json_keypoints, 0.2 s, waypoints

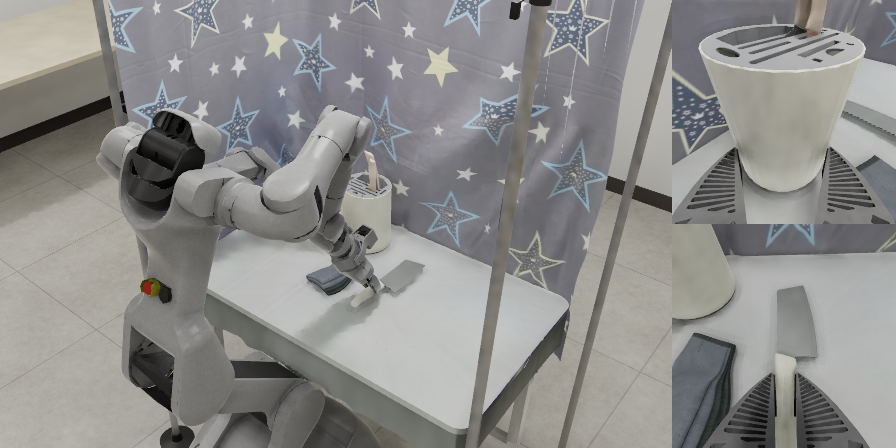R 534 -46 36, 53 -2 -85, -2 -100 0, 25. L 693 175 81, 55 -56 -62, -71 -70 0, 112. Camera -765 -996 1345, 63 53 -56, 64 -77 0
{"right": {"points": [470.4, -44.1, 137.4, 534.7, -23.7, 35.7, 533.7, -68.5, 35.9]}, "left": {"points": [626.5, 242.0, 155.3, 645.5, 128.5, 81.0, 739.6, 221.5, 80.8]}}

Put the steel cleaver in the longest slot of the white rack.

{"right": {"points": [478.6, -46.8, 170.1, 538.6, -28.2, 66.5, 535.4, -62.0, 64.1]}, "left": {"points": [626.4, 242.2, 155.2, 646.8, 129.8, 81.0, 738.5, 220.5, 80.8]}}
